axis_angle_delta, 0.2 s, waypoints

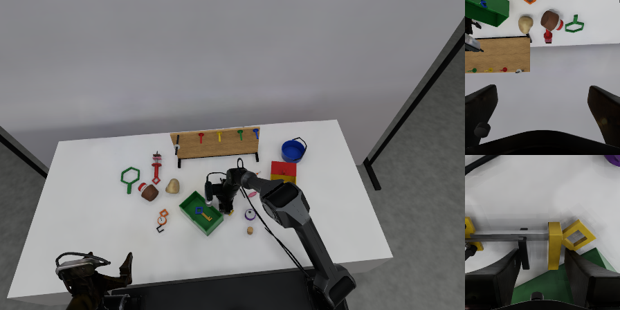R 365 0 17, -2 30 -95, -100 -2 1, 51. L 110 295 303, 86 -8 -50, 9 100 1, 99. Camera -89 -33 1042, 56 -3 -83, -8 -100 -2

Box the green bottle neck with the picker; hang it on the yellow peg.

right position: 0.0 0.0 0.0; gripper: 5.0
left position: 0.0 0.0 0.0
